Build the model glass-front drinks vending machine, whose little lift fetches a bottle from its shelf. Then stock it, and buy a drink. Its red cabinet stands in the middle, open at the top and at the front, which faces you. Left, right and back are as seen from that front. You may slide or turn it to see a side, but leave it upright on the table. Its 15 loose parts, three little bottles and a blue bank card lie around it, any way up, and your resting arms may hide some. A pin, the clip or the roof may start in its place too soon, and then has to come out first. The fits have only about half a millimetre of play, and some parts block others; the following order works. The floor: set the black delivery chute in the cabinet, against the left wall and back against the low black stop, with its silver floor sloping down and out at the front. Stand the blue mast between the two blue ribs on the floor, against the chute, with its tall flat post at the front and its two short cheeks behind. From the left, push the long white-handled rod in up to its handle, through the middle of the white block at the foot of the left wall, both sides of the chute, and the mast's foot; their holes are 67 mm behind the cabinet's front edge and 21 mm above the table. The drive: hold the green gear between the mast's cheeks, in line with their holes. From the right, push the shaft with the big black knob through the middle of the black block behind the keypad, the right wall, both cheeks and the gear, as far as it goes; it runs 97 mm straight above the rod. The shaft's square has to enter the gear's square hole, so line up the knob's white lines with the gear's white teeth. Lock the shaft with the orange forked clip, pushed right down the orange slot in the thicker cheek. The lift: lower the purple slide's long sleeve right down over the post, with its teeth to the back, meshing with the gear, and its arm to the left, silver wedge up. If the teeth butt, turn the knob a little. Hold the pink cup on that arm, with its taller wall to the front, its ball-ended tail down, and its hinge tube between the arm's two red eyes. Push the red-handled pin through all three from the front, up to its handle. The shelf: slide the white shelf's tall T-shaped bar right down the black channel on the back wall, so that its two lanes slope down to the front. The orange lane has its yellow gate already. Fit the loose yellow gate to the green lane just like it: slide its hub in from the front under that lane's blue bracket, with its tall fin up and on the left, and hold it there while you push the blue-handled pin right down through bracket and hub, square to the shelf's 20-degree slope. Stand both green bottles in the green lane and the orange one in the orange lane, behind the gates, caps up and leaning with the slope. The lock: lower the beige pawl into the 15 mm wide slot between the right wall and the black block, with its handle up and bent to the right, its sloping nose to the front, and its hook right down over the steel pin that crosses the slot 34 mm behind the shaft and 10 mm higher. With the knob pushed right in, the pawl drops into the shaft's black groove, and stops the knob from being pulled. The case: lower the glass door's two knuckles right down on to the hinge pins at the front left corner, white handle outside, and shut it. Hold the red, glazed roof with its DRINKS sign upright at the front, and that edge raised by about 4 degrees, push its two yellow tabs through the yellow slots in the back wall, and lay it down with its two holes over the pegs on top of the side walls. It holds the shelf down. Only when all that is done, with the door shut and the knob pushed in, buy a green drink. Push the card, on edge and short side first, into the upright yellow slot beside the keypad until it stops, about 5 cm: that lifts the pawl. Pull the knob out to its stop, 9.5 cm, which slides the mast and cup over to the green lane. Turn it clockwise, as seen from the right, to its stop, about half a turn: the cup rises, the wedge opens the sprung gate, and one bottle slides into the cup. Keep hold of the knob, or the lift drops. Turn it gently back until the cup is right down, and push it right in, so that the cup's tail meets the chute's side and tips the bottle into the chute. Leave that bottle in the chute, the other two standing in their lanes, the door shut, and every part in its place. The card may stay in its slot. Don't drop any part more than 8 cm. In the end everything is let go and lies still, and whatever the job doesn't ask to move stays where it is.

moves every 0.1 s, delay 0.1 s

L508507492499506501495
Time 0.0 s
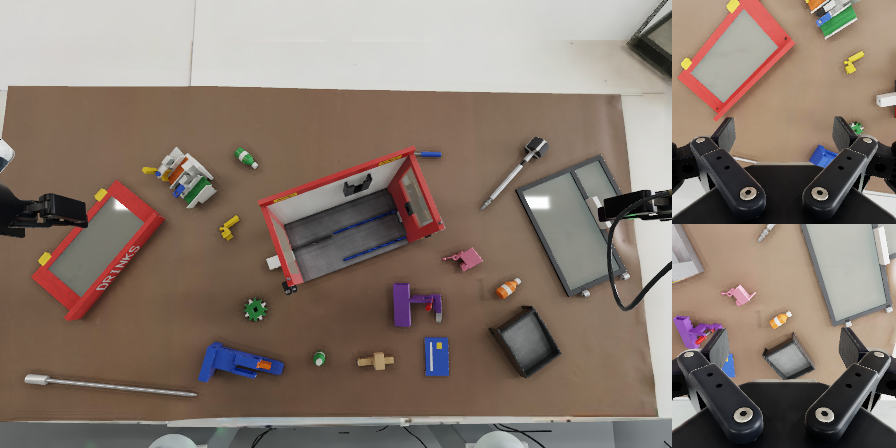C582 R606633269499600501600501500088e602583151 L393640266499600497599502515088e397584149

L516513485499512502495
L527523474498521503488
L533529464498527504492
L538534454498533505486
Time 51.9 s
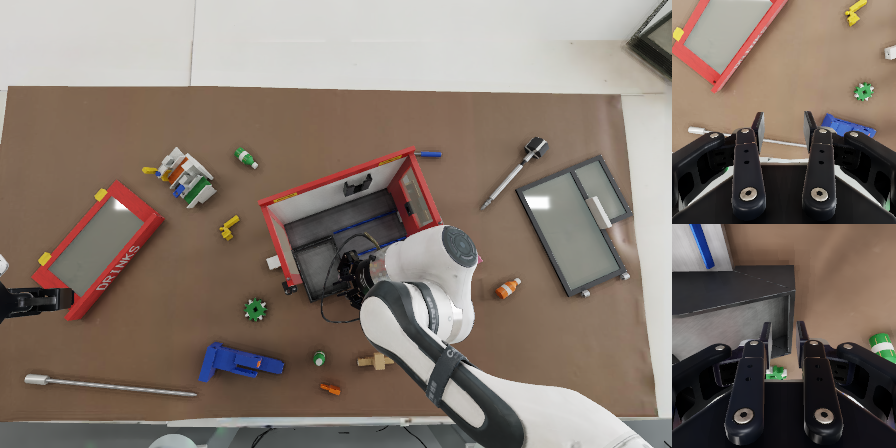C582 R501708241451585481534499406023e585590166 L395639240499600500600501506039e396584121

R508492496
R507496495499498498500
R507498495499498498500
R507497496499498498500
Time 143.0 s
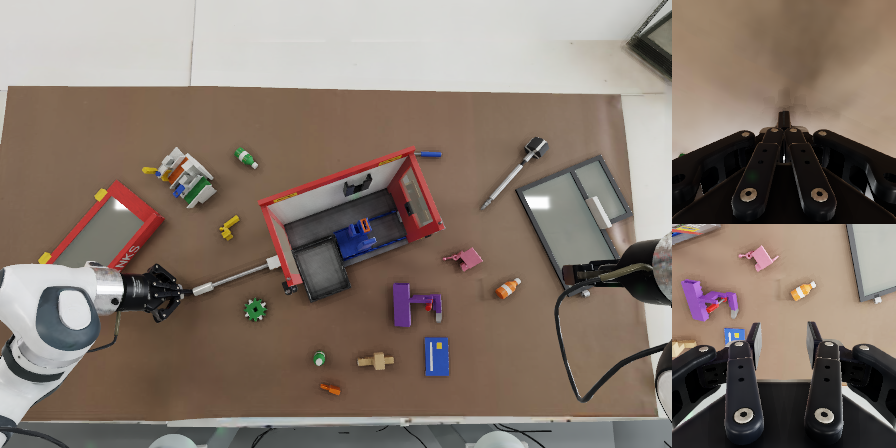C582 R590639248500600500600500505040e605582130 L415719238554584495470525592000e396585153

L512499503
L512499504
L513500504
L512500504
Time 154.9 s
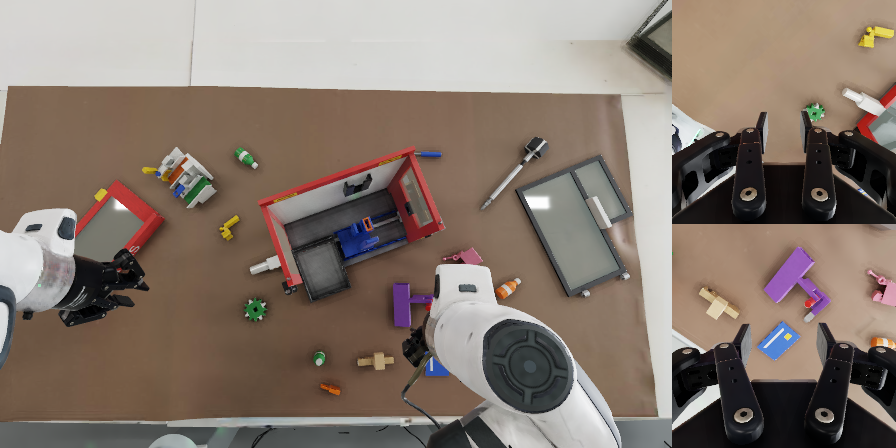C582 R535665226502600499572499570056e601582130 L410663240516598485572499569033e397583131

R428544478499471500500 L470446501513548505507
R427545480499471500500 L473450502512545505500
R425544482499471500506 L479458503511540504500
R424543484499471500506 L484464504509535503500
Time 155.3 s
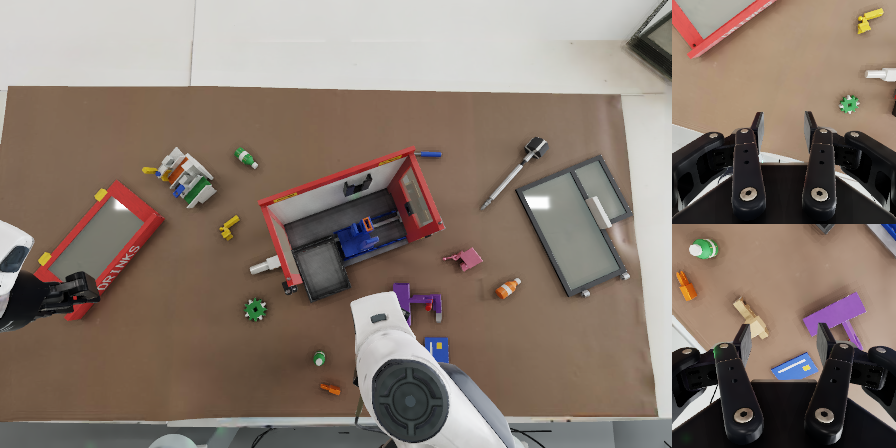C582 R514676218502600500548499587056e595582136 L398646238503600494595499531040e395584123

R422541488499471499509 L493478505506525502500
R421541492500471499500 L500488506503516500500
R419542499500470498505 L505496508501510500500
R418544503500470498500 L506500509500508499500
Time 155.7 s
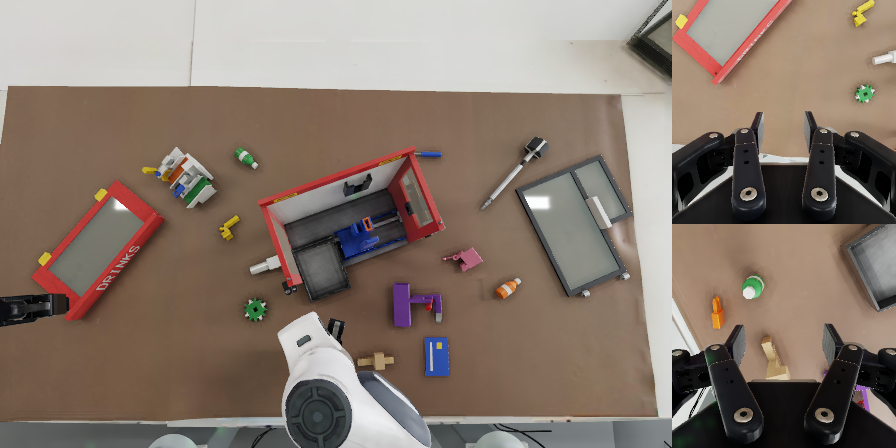C582 R493687211502600499522501598065e584585146 L394639237499600500599501512040e394585118

R417545510500470498506 L506501509500507499500
R415545516500470499500 L506501509500507499500
R421542527501472499500 L506501509500507499500
R427539536501475499500 L506501509500506499500
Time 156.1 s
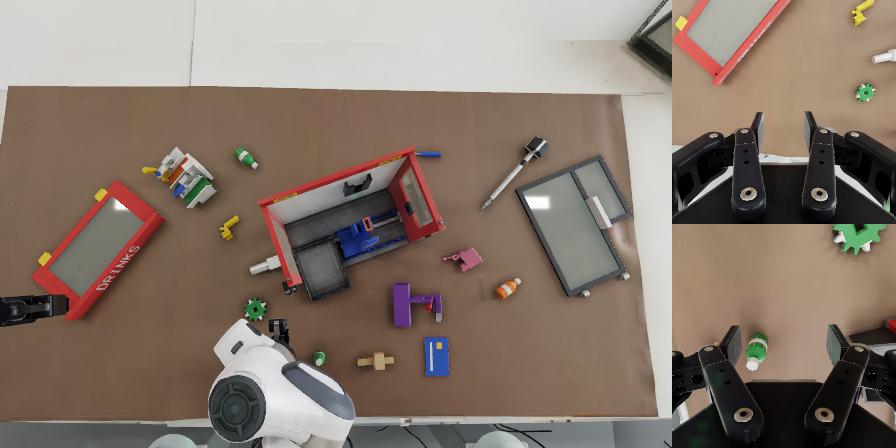C582 R470698211503600499492501600071e569593159 L394639237499600500599501511040e394585118

R440533540501480499500 L506501509500506499500
R452527540500484498500 L506501509500506499500
R469518529500489497500 L506501509500506499500
R481511518501493497500 L506501509500506499500
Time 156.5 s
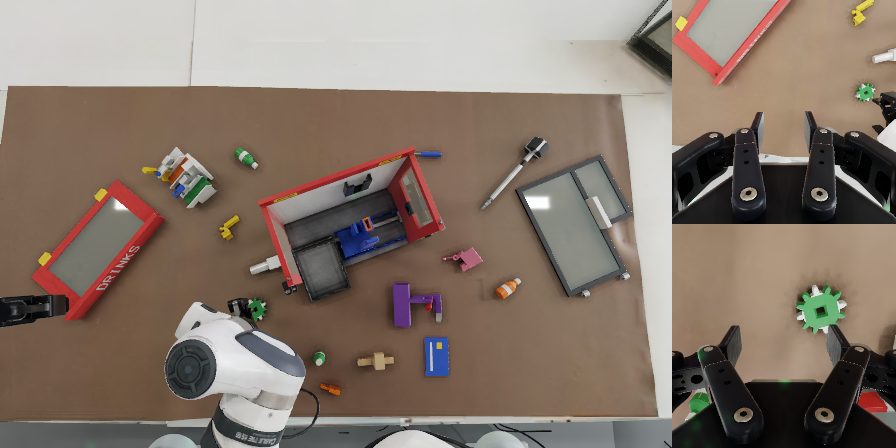C582 R454707220502600499473501596071e557605170 L393639237499600500599501511040e394585118

R490507508502496497500 L506500509500506499500
R495504503502497497500 L506500509500505500500
R498504501502497497500 L504500509500504500500
R500505501502498497500 L503500509
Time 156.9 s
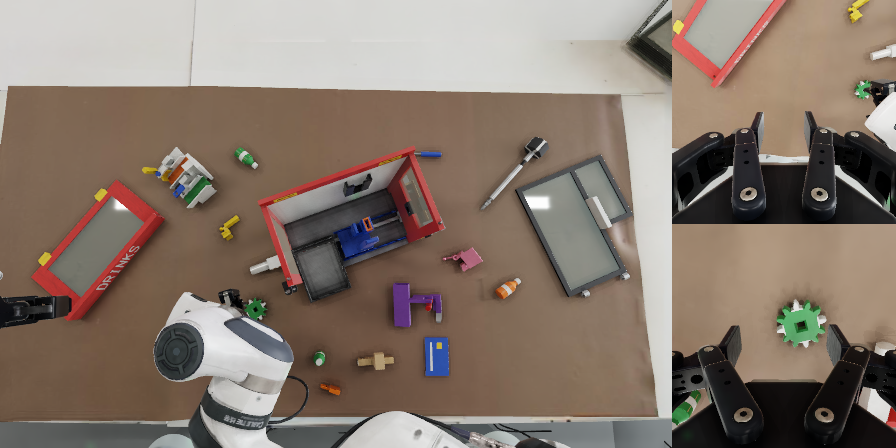C582 R450707223502600498471502596071e553610173 L395639237500600500600500507040e393585118

R500506501502498497500 L501500509
R501507501502498497500 L501500509
R501507501502498497500 L501500509
R501507501502498497500 L501500509
R501507501502498497500 L501500509
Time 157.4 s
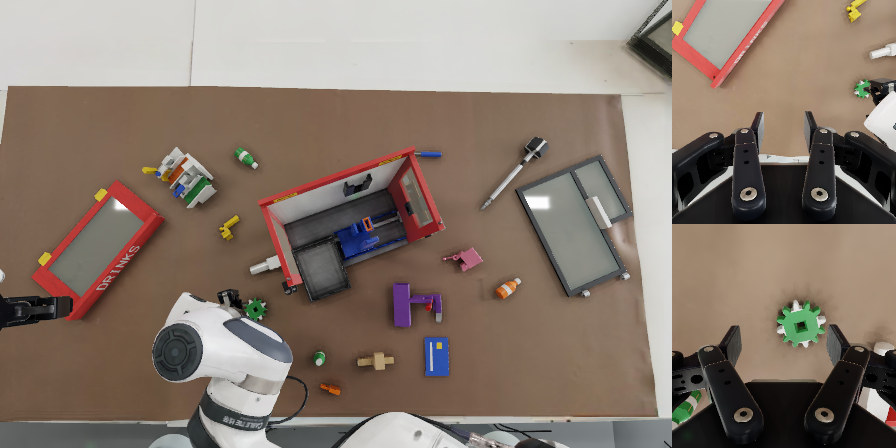C582 R450707223502600498471502596071e553610173 L395639237500600500600500507040e393585118

R501507501502498497500 L501500509
R500506501501498498500 L501500508
R498505501 L500500506
R498503502 L500500504
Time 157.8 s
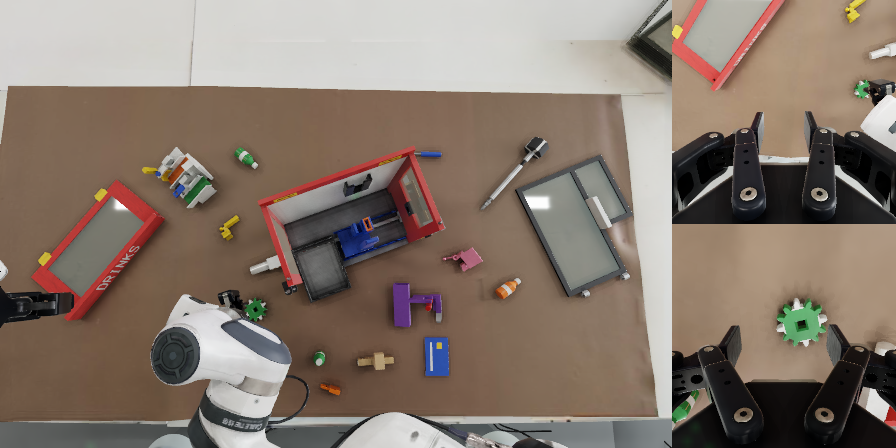C582 R451709223504600500469501595071e553611173 L395639239500600499600500505040e393584120

R498501502
R499500502
hold
hold
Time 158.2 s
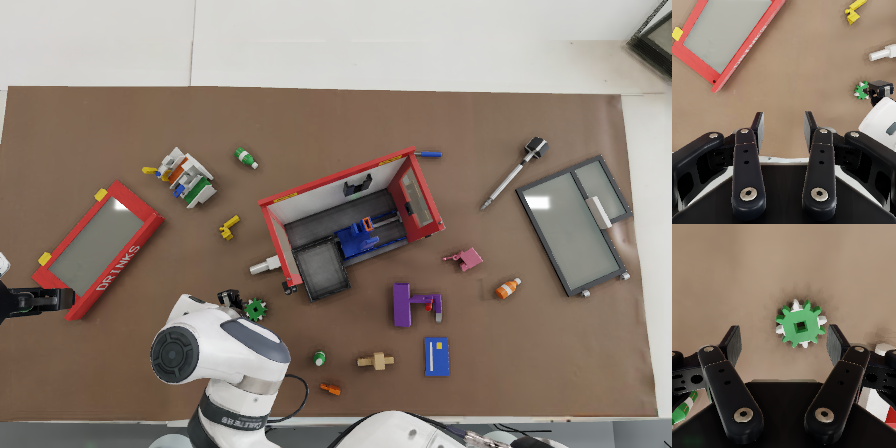C582 R451709224504600500469501595071e552611173 L395639239499600499600501505040e394584121

hold
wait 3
L500500498
L500500498
L500500498
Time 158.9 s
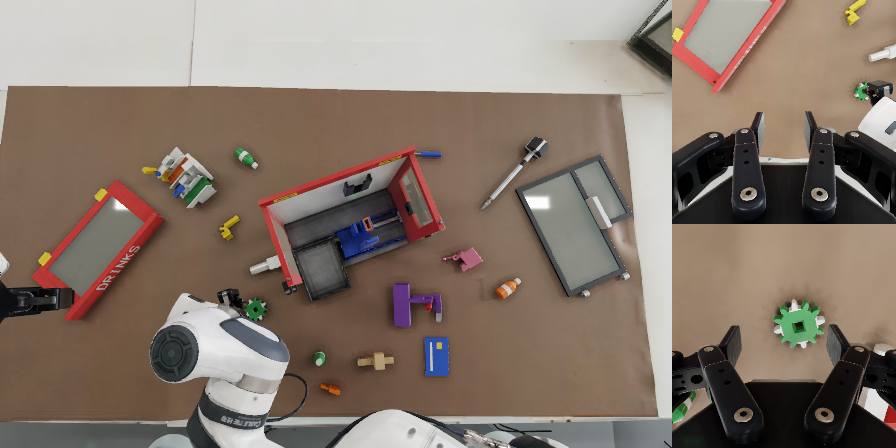C582 R451709224504600500469501595071e552611173 L395639240500600500600500505040e394584121

L500500498
R500502501 L500500498
R501504504 L500500498
R502505505 L500500498
R502507506 L500500498
R503507508 L500500498
R503506509 L500501498
R502507509 L500502498
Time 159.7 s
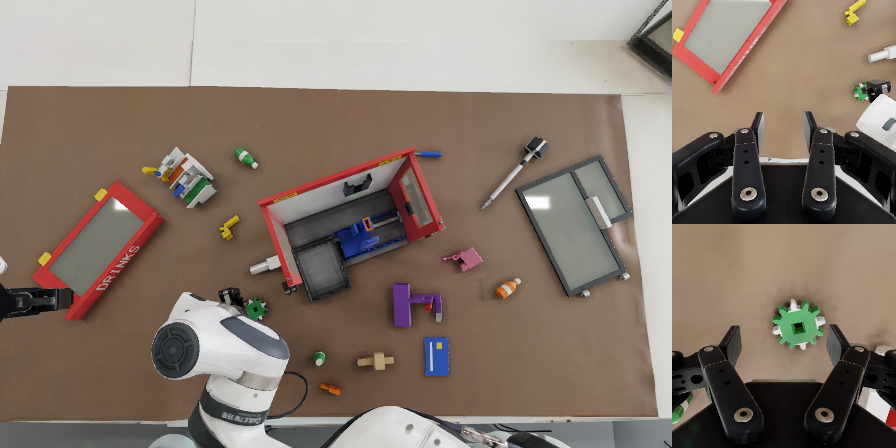C582 R451711225505600499468502595071e552612174 L395639240500600500600500505040e393584121

R502507510501501500500 L500502498
R501507509 L500502498
R501508508 L500502498
R501508508 L500502498
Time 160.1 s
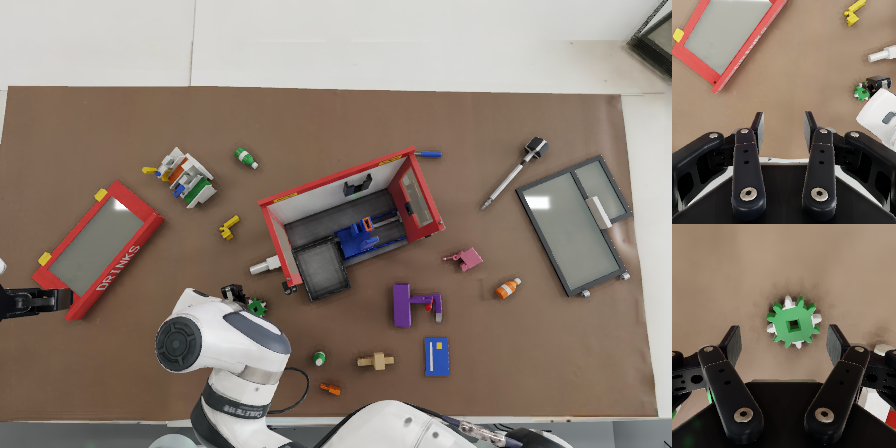C582 R452712226505600500469502595071e551613174 L395638240500600500600500505040e393584120

R500507507 L500502498
R500508507 L500502499
R500509507
R499508506
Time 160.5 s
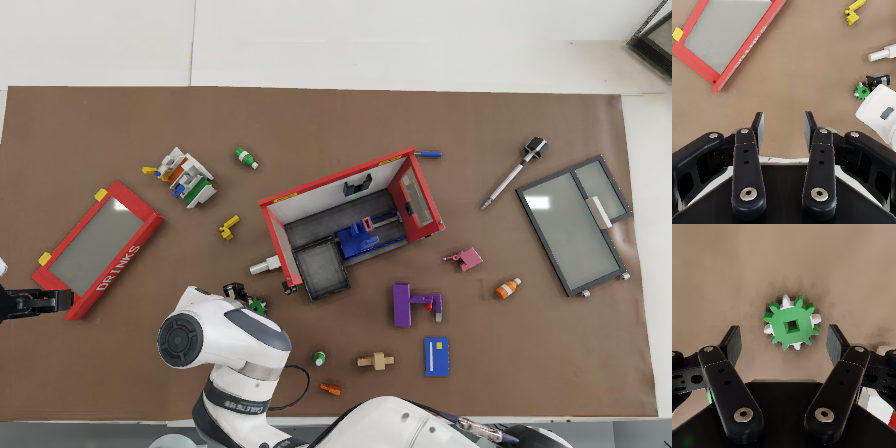C582 R452714227506600499469503595071e551614175 L395639239500600500600500505040e393584120

R499509506
R498510506
R499509506
R499510505
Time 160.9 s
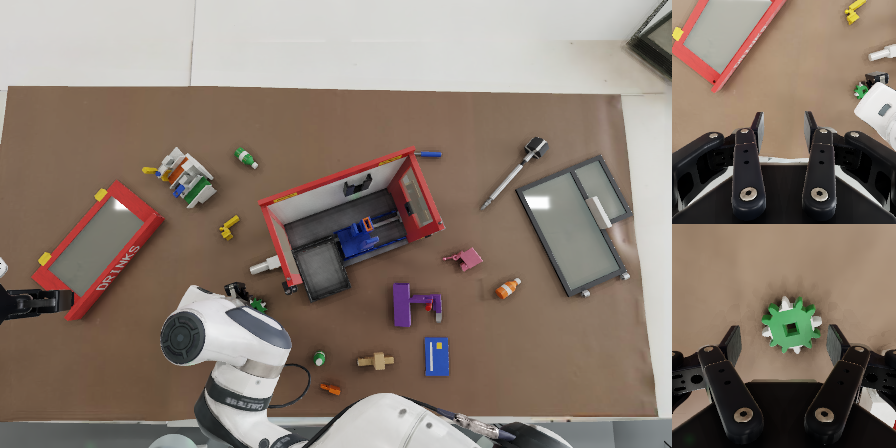C582 R453717227507600499469503595071e550615176 L395639239500600500600500505040e393584120

R499511505
R499510505
R500511505
R500511504
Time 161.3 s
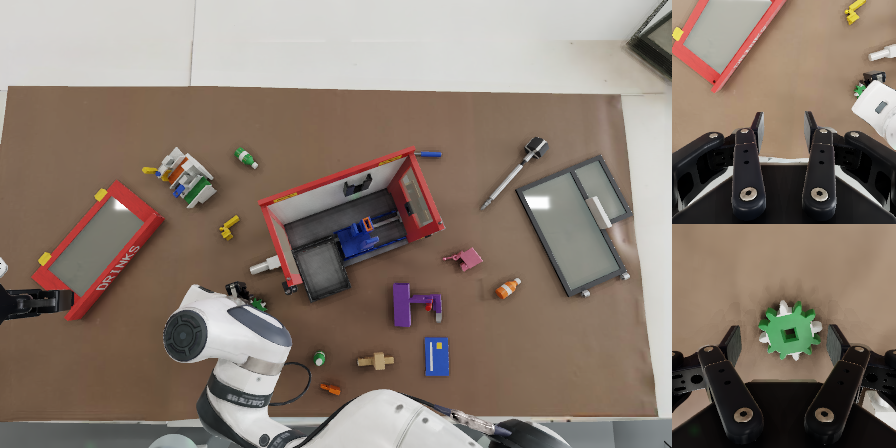C582 R452719227506600499469503595071e550616176 L395639239500600500600500505040e393584120

R500510504
R500507504
R501505504
R501503504
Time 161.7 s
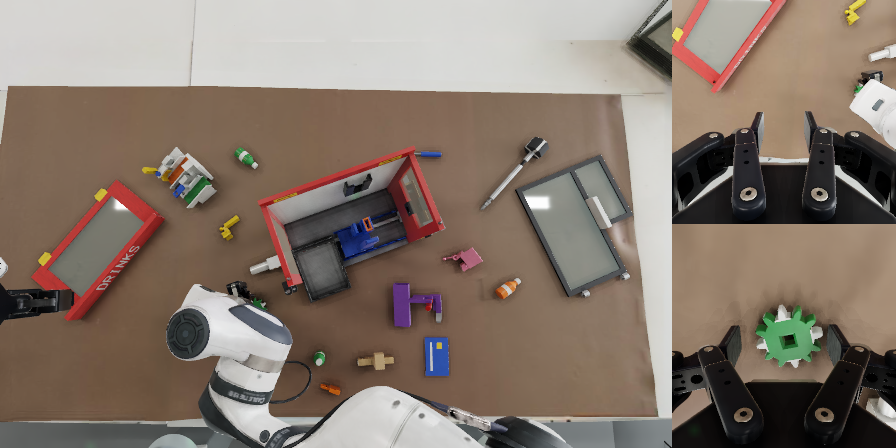C582 R452721227506600499468503595071e550617177 L395639239500600500600500505040e393584120

R501502504
R501502503
R501502503
R502502502
R502502501
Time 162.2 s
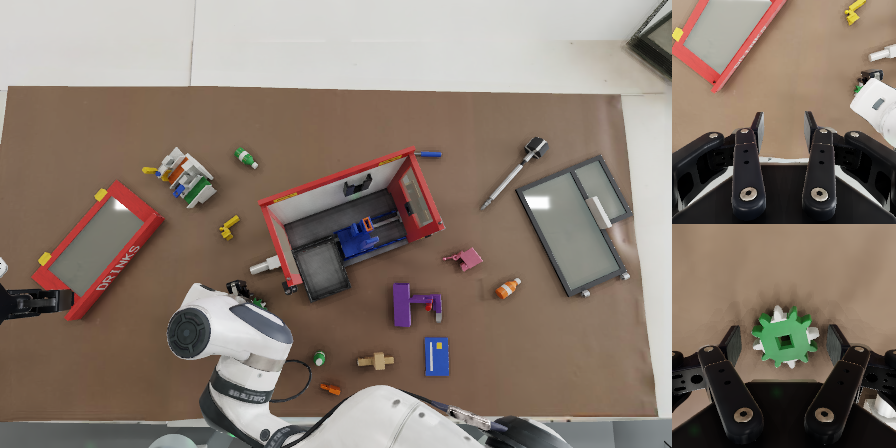C582 R452721228506600499469502595071e550617177 L395639239500600500600500505040e393584120

R502502501
R503502500
R503501500
R503501499
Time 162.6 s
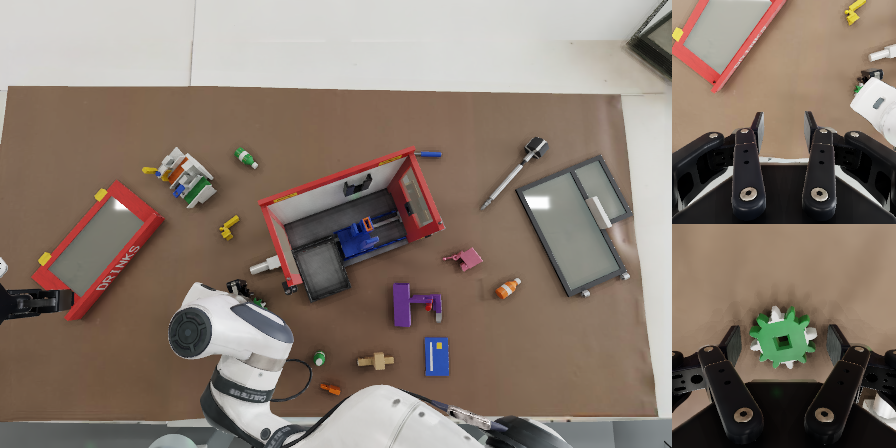C582 R452722228505600500469502595071e550617177 L395639239500600500600500505040e393584120

R503501499
R503501499
R503500499
R502500500
R503500500
R503499500
R503499499
R502499499
R502499499
R502499499
R502499499
R502499499
R503499499
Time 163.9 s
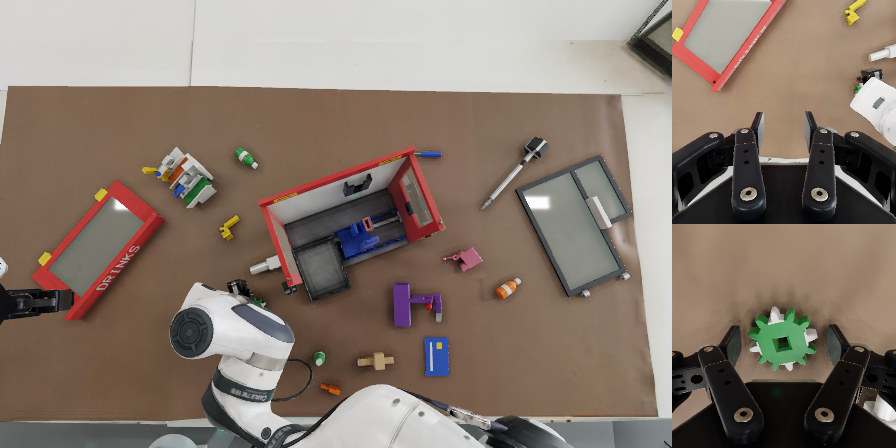C582 R452722228505600500469502595071e550617177 L395639239500600500600500505040e393584120

R503498499
R503497499
R503497499
R503497499500501500460
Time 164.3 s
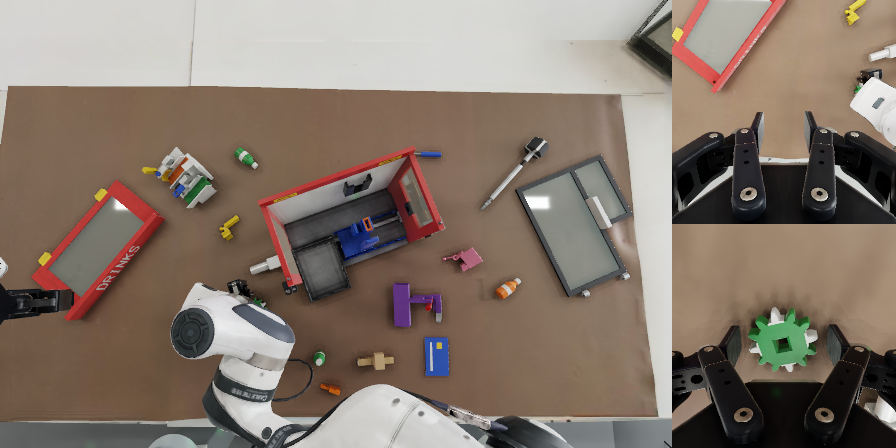C582 R452723228505600500469501595071e550617177 L395639239500600500600500505040e393584120

R503497499500501500460
R502497499500501500460
R503500497499501499460
R502501497499501499460
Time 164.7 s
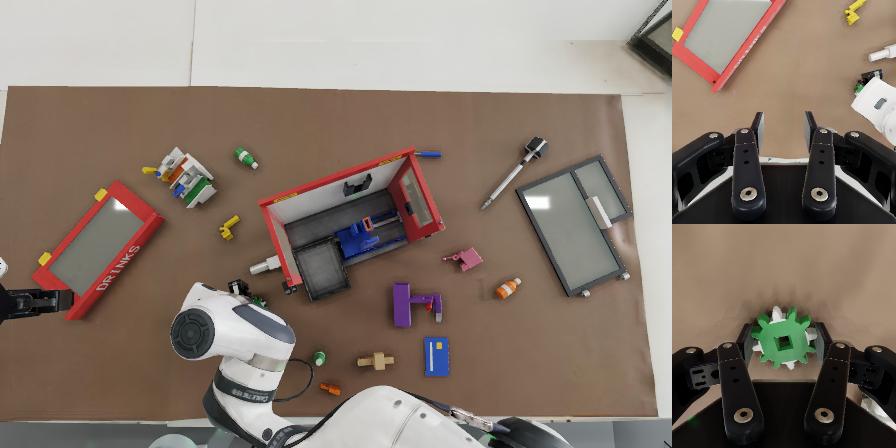C582 R452722229504600501469501595052e550617176 L395639239500600500600500505040e393584120

R502501498499501499460
R502501498499501499460
R502501498
R502501498
R502501498
R502501498
R502501498
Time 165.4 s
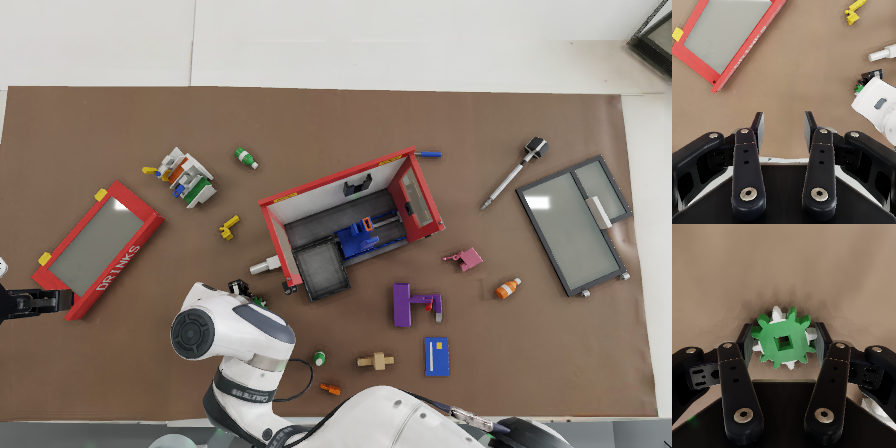C582 R452722229504600501469501595052e550617176 L395639239500600500600500505040e393584120

R502501498
R502501498
R502501498
R502501498
R501501498
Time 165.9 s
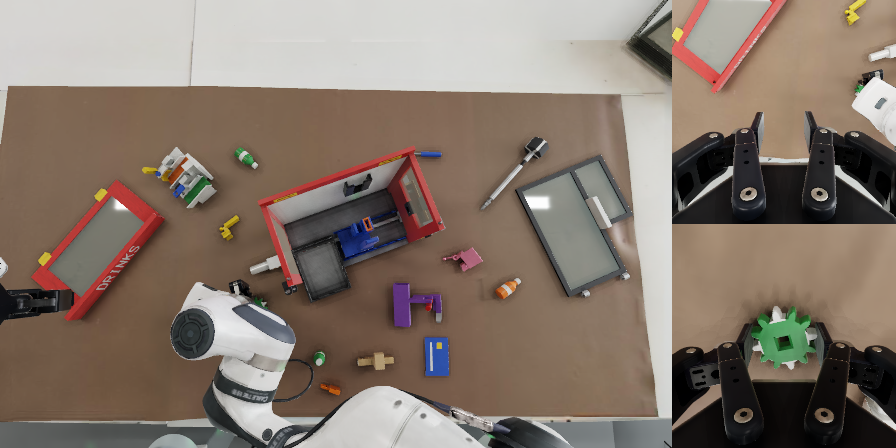C582 R452722229505600500469501595052e550616176 L395639239500600500600500505040e393584120

hold
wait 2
R500488498
R500475498
R502461498501501502490
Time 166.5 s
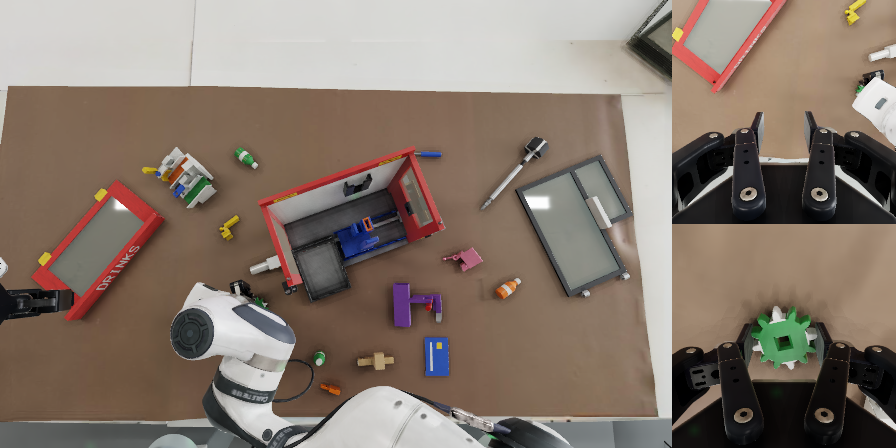C582 R454721228507600500469502595052e551615176 L395639239500600500600500505040e393584120

R503448498502503504490
R504448497502503504490
R510448495502505505490
R514449494503506505490
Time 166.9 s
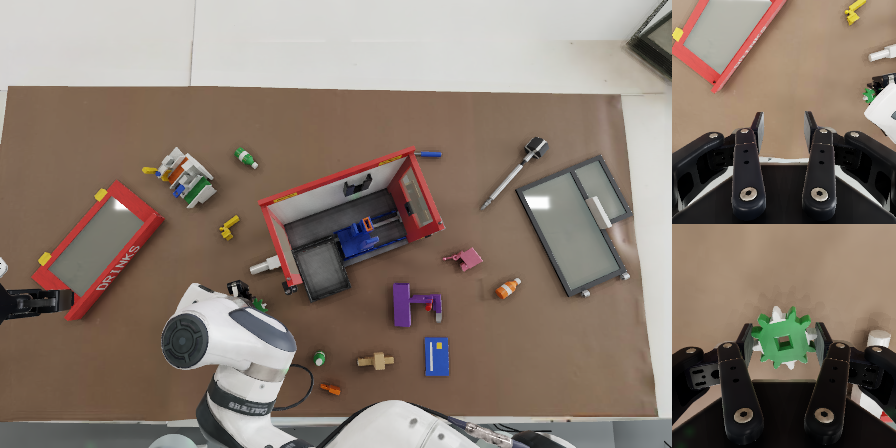C582 R454710229505600502472500596052e553611174 L395639239500600500600500505040e393584120

R517449494503507506490
R514458494503505505490
R514457493503505506490 L508497498499501497500
R514456493503506507490 L515495497499502495500
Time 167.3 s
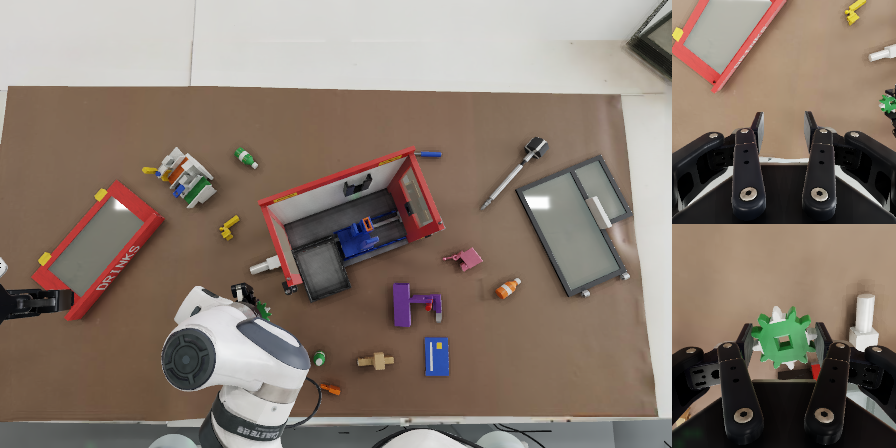C582 R458697228502600504478496597052e559603169 L395639239500600500600500505040e393584120

R515453494503507508490 L523492496498503492500
R512459495503506507490 L524491495498503492500
R512458496503506508490 L531487493498504490500
R512456495504506508490 L538483491497505488500
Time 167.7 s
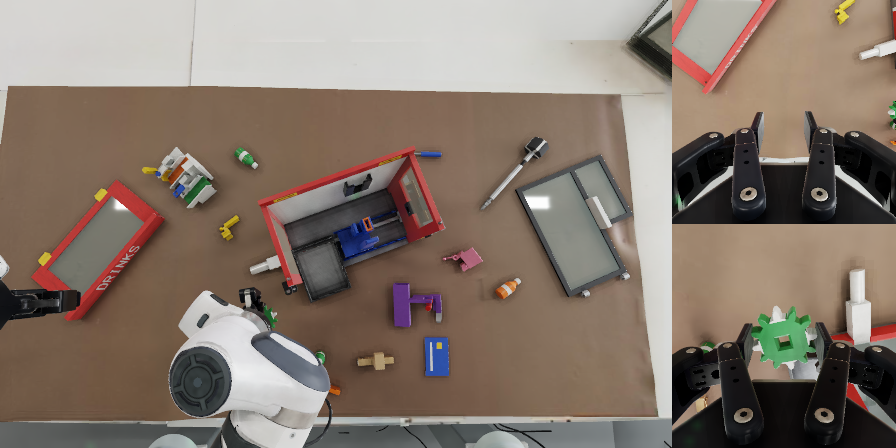C582 R463686226499600507485493599052e566596164 L398639239504600500600496504040e393584120

R513453495504507509490 L543480489497507487500
R510459496504506509490 L537482490497506489500
R512457496503507509490 L540480490496507487500
R513456496503507510490 L545479489496507485500
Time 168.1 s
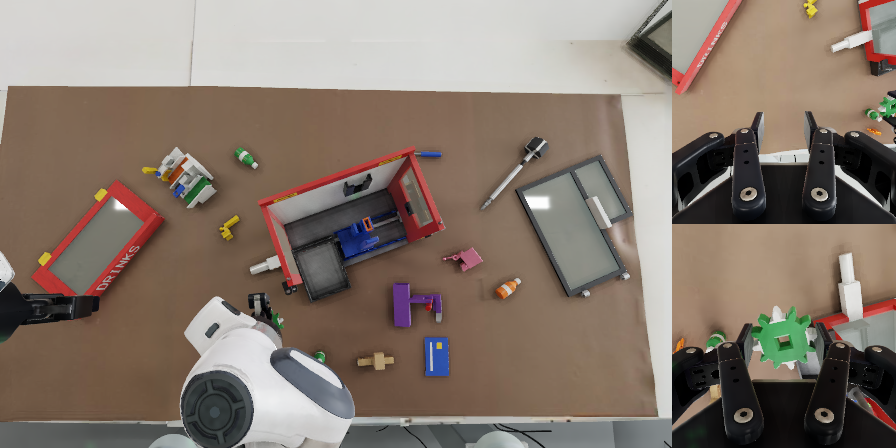C582 R468673225495599509493490599052e573590157 L409635237515599498599485500040e393584120

R514453496504508511490 L550476488495508483500
R511459497504507509490 L542479490496507486500
R512457497504507510490 L542479490496508486496
R513456496504508511490 L545479490496508485500
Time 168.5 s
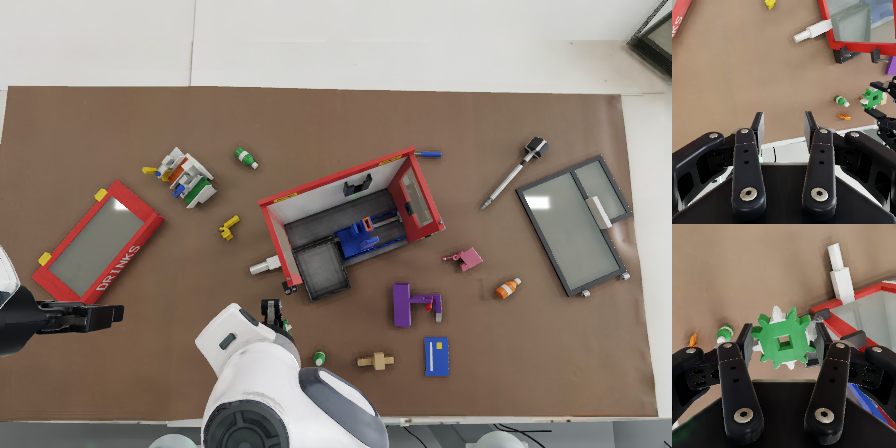C582 R472663224490599511500489599052e579587151 L420631235526596495596473495040e392584121

R515452497503508512490 L549477490495509483500
R513459499503507511490 L541480492495508486500
R515457499503508511490 L542480492495508486500
R516456498503509512490 L545479493495508485500
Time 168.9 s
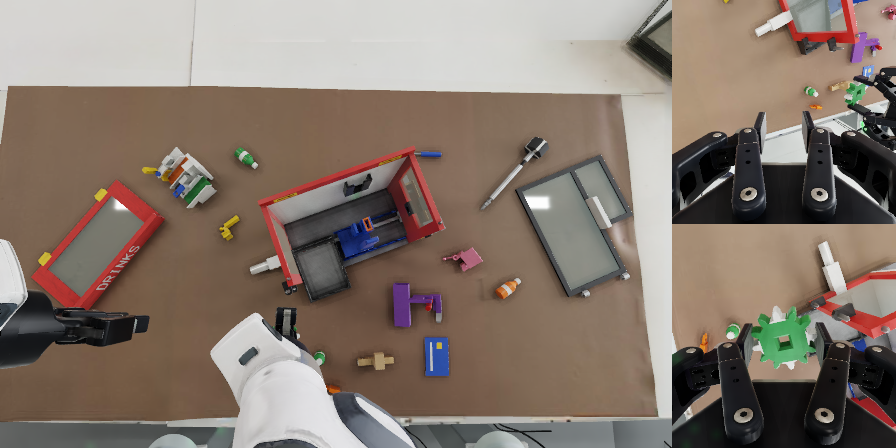C582 R477652222484598513509488599052e586584144 L431627232539592492591461490036e392584121

R517452498503509513490 L550477492494509483500
R514458499503508511490 L542480494495508486500
R516457498503508512490 L542480495495509486500
R517456497503509513490 L544479494495509485500
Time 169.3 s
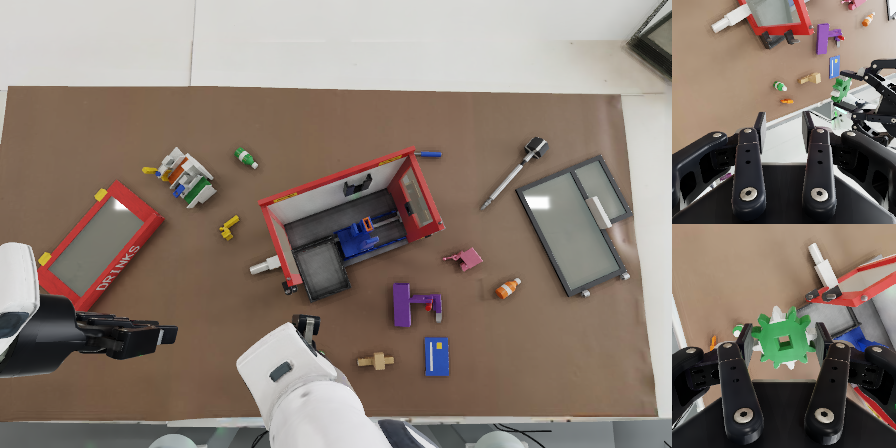C582 R482640221476596516520489597052e593582137 L444622229551585487584447486036e391584122

R519452497502510515490 L549477493494510483500
R517458499502508513490 L541480494495509486500
R517459499502508513490 L542480494495509486500
R516461498502508513490 L544478494495510485500
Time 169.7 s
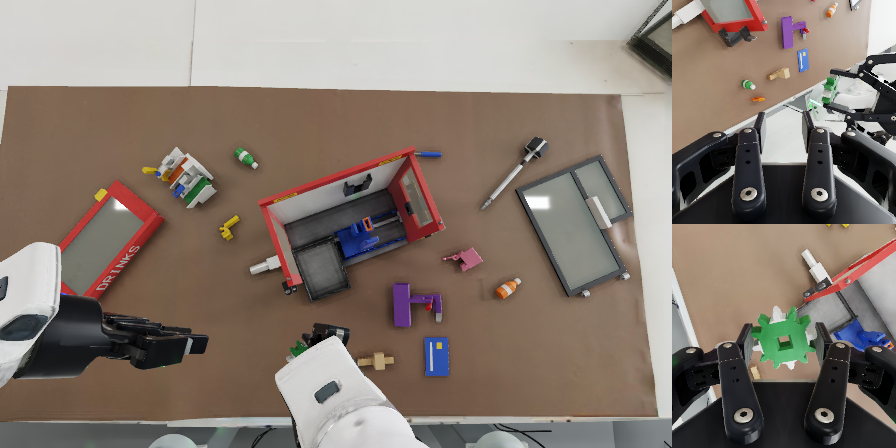C582 R487631220469594517528492596052e598582131 L455618227560578482576437483036e391584124

R516460498502508514490 L549476493495510484500
R514466499502507512490 L542479494496509487500
R513467499502507512490 L541480495496509487500
R512470500502506511490 L539480496496508487500
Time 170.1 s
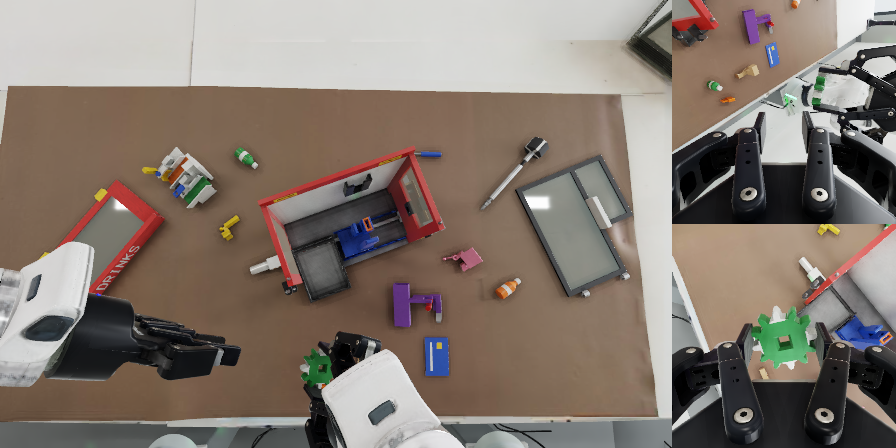C582 R492623218463591518535496593052e603582125 L466614225569569476566427481036e391584126

R510472501502506511490 L538481496497508487500
R509474502502505510490 L535483497497507489500
R506478502502504509490 L526486499498506492500
R503483503503502507490 L524487501498505493500
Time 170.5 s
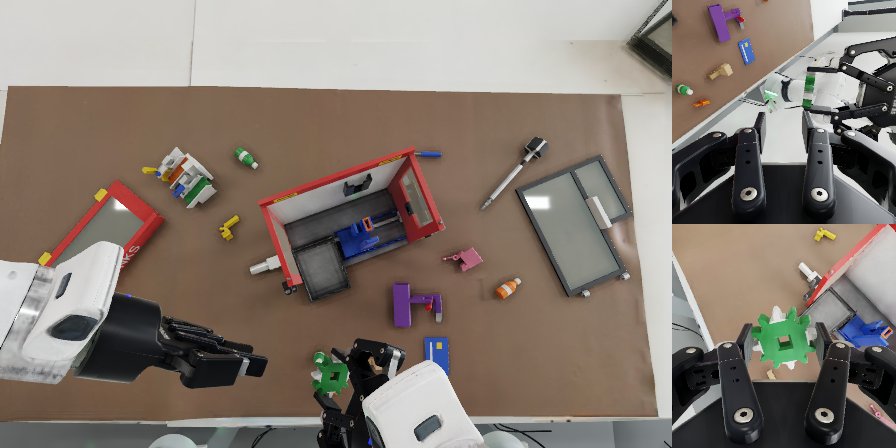C582 R496618217458589519540500592052e606583122 L474610223574561471557421480036e392583129

R500486503503502506490 L523486501498505493500
R498488504503501505490 L522487501499505493500
R498488504503501505490 L522488501499505493500
R498487504503501505490 L521488501499504494500
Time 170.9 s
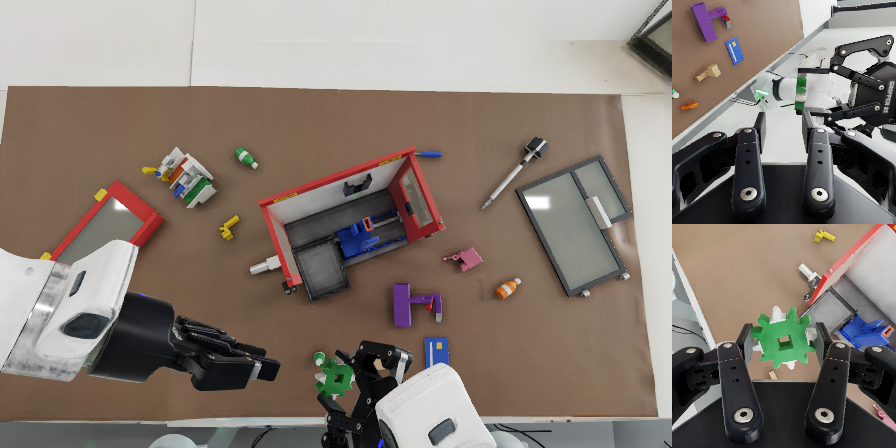C582 R496617217457588519541501591052e607583121 L478609222576557469553418479036e392583130

R498487504504501505490 L521488501498504494500
R498487504504501505490 L521488501499504494500
R498487504504501505490 L519489502499504494500
R499487504503501504490 L517491502499503496500
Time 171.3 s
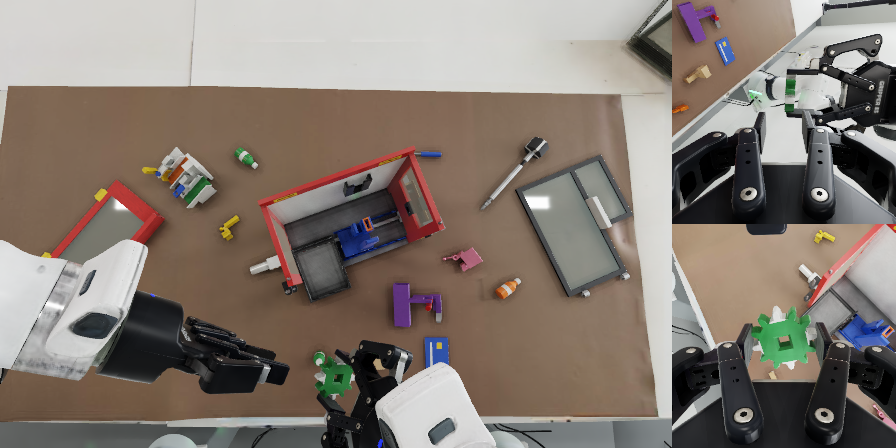C582 R496617217457588519541501591052e607583121 L481608222577554467550416479036e393583131

R499487503503501504490 L514492503499503496500
R500489502503500504490 L513492503499503497500
R499490502502500503490 L512491503499503497500
R499492503502500503490 L512491502499503497500
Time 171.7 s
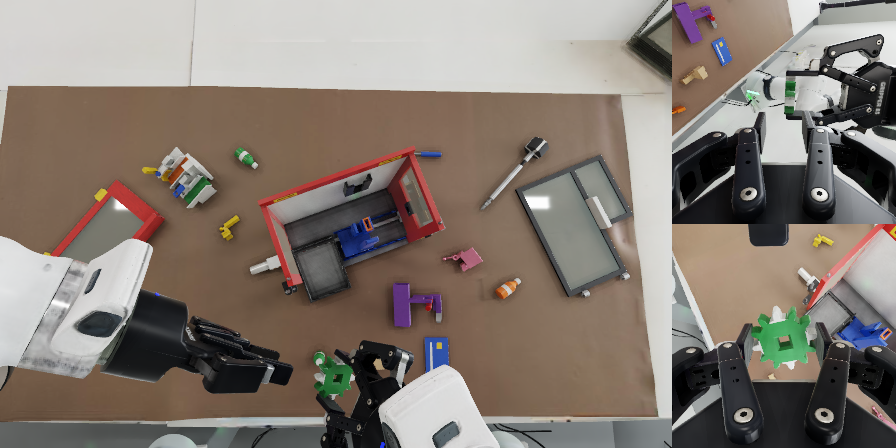C582 R496616217455587520542500591052e608583120 L482608222578554467549416479036e393583131

R499492503502500503490 L512492502499503497500
R499492503502500503490 L512492502499503497500
R499492503502500503490 L512492502499503497500
R500492503502500503490 L512492502499503497500
R500492503502500503490 L512492502499503497500
R501494502 L512492502499503497500
R501495502 L510494502499502498500
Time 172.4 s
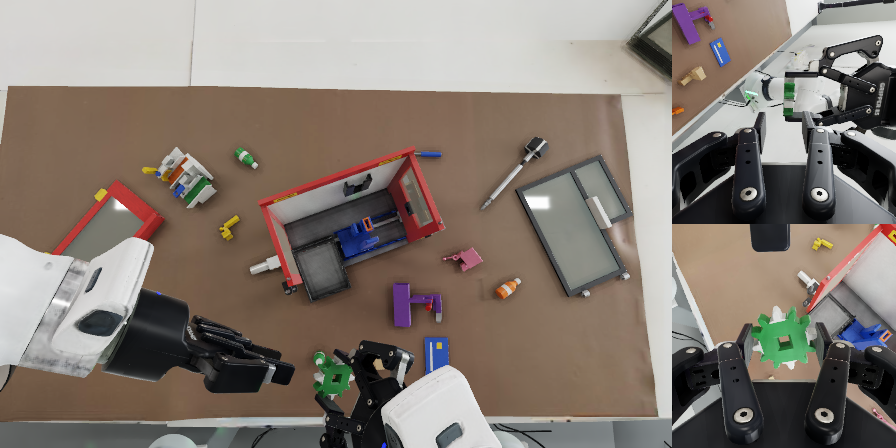C582 R496615218454587521542501591052e608583120 L483606222578552466548415478036e393583132

R500495502 L506496501
R500495502 L502497500
R500495502 L499497499
R500495502 L498497498
